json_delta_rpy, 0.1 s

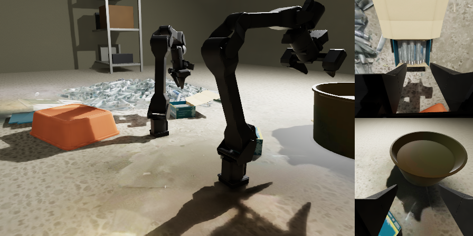R 351 -222 289, 76 1 -65, 2 -100 0, 86. L 236 444 162, 11 -3 -99, -20 -98 0, 50. Camera -483 -732 389, 49 82 -28, 86 -51 0

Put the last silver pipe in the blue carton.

{"done": true}
